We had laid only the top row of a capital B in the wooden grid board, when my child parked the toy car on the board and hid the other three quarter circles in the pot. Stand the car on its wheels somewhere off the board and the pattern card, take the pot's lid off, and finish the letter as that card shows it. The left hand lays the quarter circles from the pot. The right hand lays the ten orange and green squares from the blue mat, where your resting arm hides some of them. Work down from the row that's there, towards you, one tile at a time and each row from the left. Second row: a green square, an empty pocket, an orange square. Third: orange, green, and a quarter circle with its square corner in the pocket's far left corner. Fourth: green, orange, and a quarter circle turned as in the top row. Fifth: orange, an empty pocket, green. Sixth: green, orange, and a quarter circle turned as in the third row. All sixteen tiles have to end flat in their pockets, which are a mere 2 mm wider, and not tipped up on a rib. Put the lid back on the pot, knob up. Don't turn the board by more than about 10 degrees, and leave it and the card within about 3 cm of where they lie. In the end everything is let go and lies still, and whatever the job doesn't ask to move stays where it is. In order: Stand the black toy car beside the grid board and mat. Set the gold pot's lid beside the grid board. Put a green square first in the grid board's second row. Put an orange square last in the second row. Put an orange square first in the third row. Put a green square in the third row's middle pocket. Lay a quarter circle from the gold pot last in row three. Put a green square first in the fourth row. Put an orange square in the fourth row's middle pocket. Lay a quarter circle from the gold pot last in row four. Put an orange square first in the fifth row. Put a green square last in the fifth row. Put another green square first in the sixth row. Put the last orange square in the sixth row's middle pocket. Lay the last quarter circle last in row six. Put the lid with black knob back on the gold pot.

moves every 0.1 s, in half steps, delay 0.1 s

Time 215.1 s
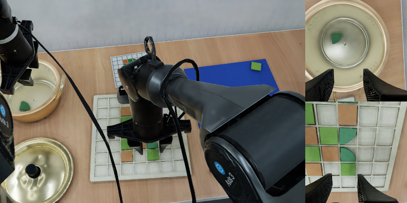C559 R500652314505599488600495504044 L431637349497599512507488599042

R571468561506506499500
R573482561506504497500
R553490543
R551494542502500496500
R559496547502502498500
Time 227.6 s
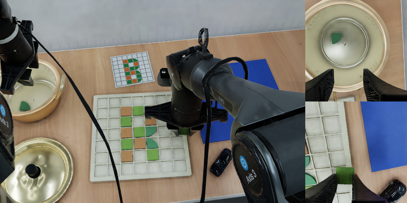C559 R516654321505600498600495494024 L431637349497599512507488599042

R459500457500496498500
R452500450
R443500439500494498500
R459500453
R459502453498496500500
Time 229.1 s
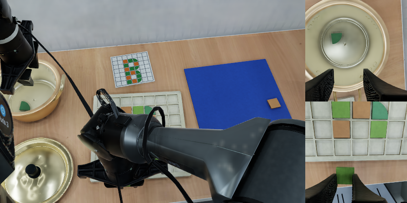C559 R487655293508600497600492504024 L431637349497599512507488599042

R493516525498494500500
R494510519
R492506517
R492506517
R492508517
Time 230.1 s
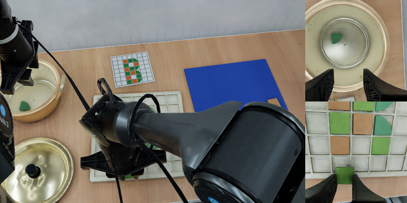C559 R487659299509599495599491506024 L431637349497599512507488599042

R493502505
R493500505
R493500505
R496500503
R496500503
R496502503
R496502503
R496500503
R496500503
R496500503
R496502503
R493502507
R493504509
R493506511
R491506511
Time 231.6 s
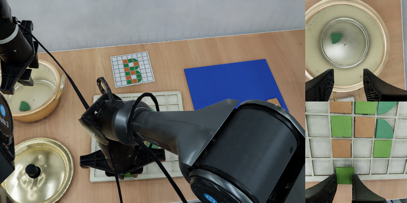C559 R487659300509599495599491506024 L431637349497599512507488599042

R491506511
R491506511
R491504511
R493504511
R493502509
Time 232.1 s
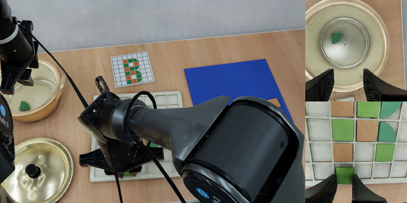C559 R486661301509599495599491506024 L431637349497599512507488599042

R493502507
R495502505
R495500505
R495500505
R495500505
R495500505
R495500505
R496500503
R498502504
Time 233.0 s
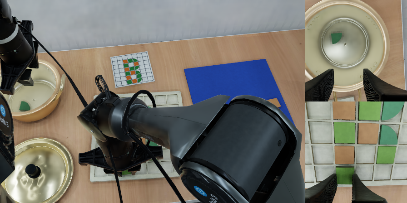C559 R486661302509599495599492506024 L431637349497599512507488599042

hold
hold
hold
hold
R500500500500498500514
R500500500500498500509
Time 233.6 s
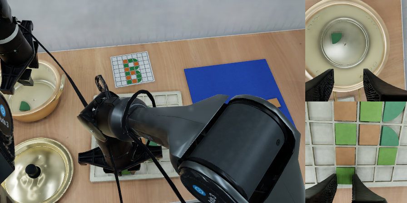C559 R485661302509600495599492506026 L431637349497599512507488599042

hold
hold
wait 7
R496490503503500504500
R493480505507500507500
R493462505505500507500
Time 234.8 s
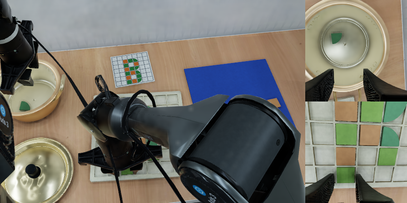C559 R485661302508600496599492507033 L431637349497599512507488599042

R498450502
R527454513502498502512
R556464521500498500512
R573472527500496500506
R581484526
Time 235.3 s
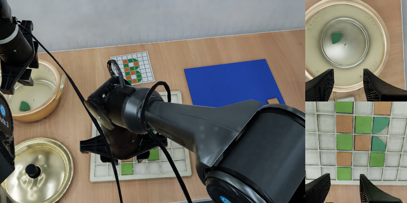C559 R488653306503600499600497507044 L431637349497599512507488599042

R588492525498494498500
R590496525498494496500
R567498514498494498500
R565498514498494498500
R572500519498494498500
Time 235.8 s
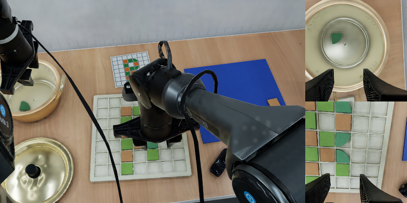C559 R503651313503600500600497509044 L431637349497599512507488599042

R582500524498494498500
R561500515498494500500
R561498515498494500500
R568498518
R578498525498494500500
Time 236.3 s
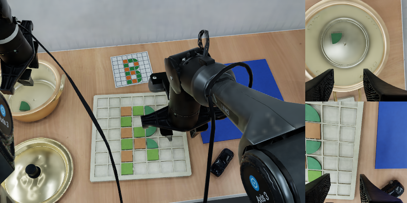C559 R518651320502600499599498512044 L431637349497599512507488599042

R556498519
R556500523
R563500526500496500500
R575500533500494500500
R554500523
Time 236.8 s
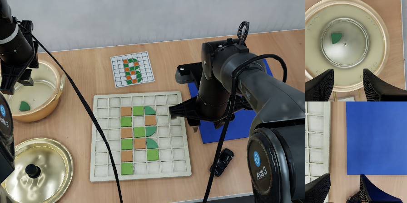C559 R530651325502600499599498514044 L431637349497599512507488599042

R556500523
R563500526498496500500
R575500531498494500500
R556498523
R556498521
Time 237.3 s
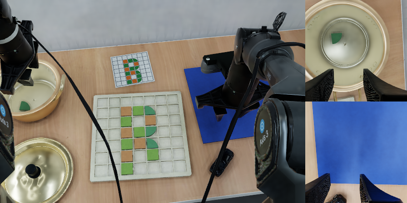C559 R544651332501600500599499516044 L431637349497599512507488599042

R562500522498496502500
R573500527498494502500
R554500519
R552502518
R560504519498496502500
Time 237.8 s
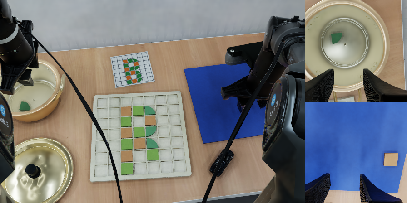C559 R557652338501600500598499519044 L431637349497599512507488599042

R566504522
R552502516
R537512511498496504500
R528518505
R524522503
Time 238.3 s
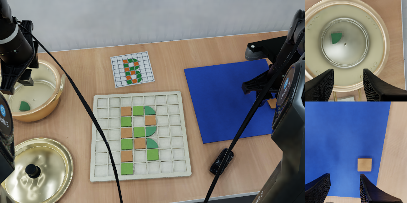C559 R569654342501600500598499522044 L431637349497599512507488599042

R520520502500498502500
R512510503
R509508507
R509508507
R511510507
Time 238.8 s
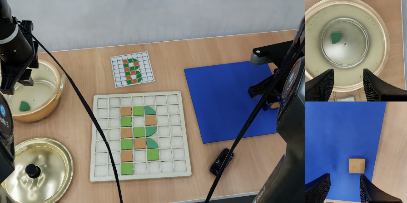C559 R573658342500600498597500524044 L431637349497599512507488599042

R509508507
R509508507
R509508507
R505504507
R502500504
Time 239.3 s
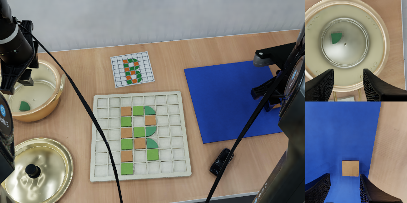C559 R575660342500600498597500524044 L431637349497599512507488599042

R500498504
R500498504
R500498504
R500498504
R500498504
R498498504
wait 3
R500504504
R503508506
R503510506
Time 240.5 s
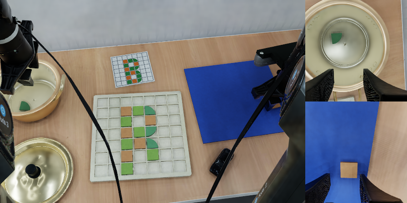C559 R575660343500600499597500523044 L431637349497599512507488599042

R503512506
R505510507
R503506504
R502502502
hold
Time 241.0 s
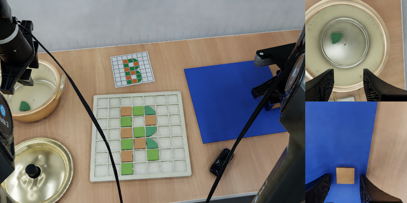C559 R576662344500600499597500523044 L431637349497599512507488599042

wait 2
R500502500
R500502500500500502473
R500502500500500502473
R500500498500500500486
R500500498500500500495
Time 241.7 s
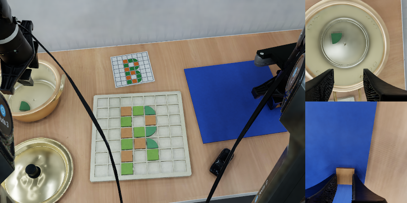C559 R576662344499600499597501523024 L431637349497599512507488599042

R498500498500500500494
R498500498500500500494
R498500498500500500504
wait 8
R500490500500500498500
R502480504504500497500
R502464504
R502452502
R476462485498500500500
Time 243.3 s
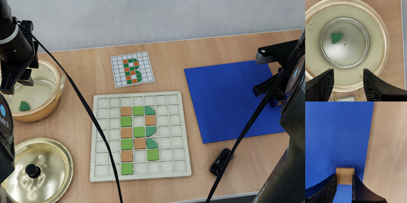C559 R576659345501600502597499523024 L431637349497599512507488599042

R451472470498502502500
R434484460
R423494452496504503500
R423496454496504503500
R424496459498506502500
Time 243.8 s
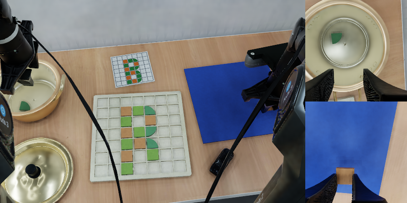C559 R566655337499600499598501522024 L431637349497599512507488599042

R426496461
R426496461500506500500
R426498459500506502500
R424498459498506502500
R424498459
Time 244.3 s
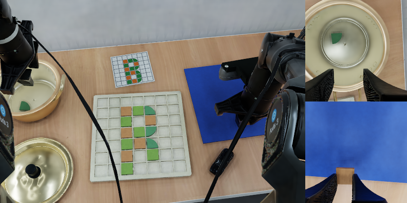C559 R549654326498600497598502519024 L431637349497599512507488599042

R424498459498506502500
R424500459500506502500
R425500457500506502500
R425500457498506502500
R427500457498506502500
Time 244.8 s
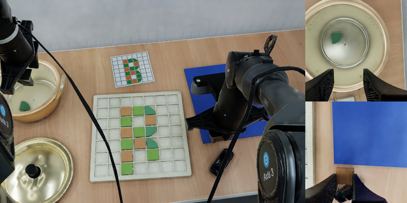C559 R533654316498600495599503516024 L431637349497599512507488599042

R427500457498506502500
R425500455498506502500
R425498455498506502500
R425498455498506504500
R425500455498508504500
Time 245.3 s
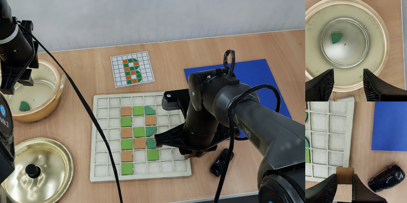C559 R517654307497600494599504514024 L431637349497599512507488599042

R425500455498508502500
R425500455498508502500
R425500455498506502500
R425500455498506502500
R427500457498506502500
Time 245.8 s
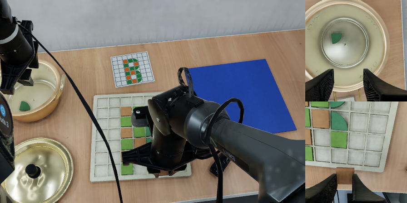C559 R503654298496600492599505511024 L431637349497599512507488599042

R432500462498506502500
R445500473498506502500
R466506502498506502500
R481512524
R490516533498504502500
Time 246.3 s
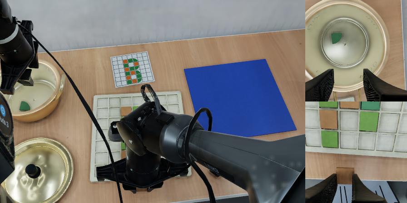C559 R494655292495599490600506507024 L431637349497599512507488599042

R492514533
R493508525
R491506521
R493506521
R493506523
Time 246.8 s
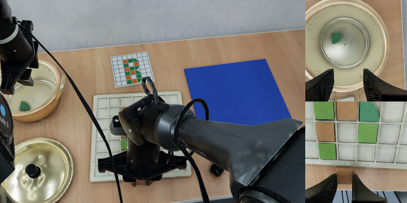C559 R493657295494599489600506506024 L431637349497599512507488599042

R493506521
R491506521
R491506521
R492504517
R492502513
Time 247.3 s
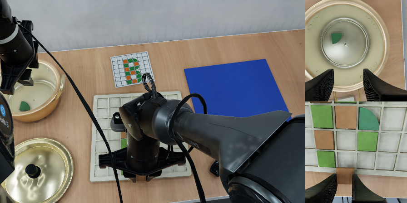C559 R493659298494599489600506506024 L431637349497599512507488599042

R493500511
R493500511
R493500509
R493500509
R493498509
R495498509
R495500509
R493500509
R493500507
R493500507
R493498509
R494500513
R496504518
R496506520
R495506522
R495504522
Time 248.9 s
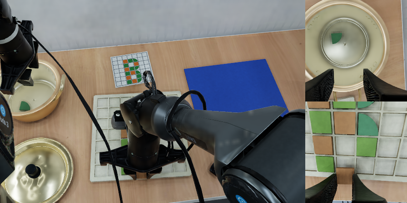C559 R493660300494599489600506506024 L431637349497599512507488599042

R495504522
R494504519
R494504519
R494502515
R495502511
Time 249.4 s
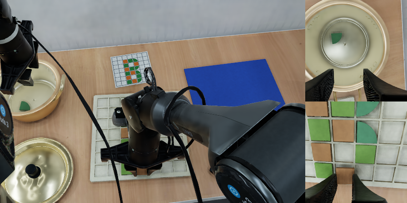C559 R494660301494599489600506506024 L431637349497599512507488599042

R495502511
R495502511
R495502511
R495502509
R495502509
R495502509
R495502509
R495502509
R495502507
R495502507
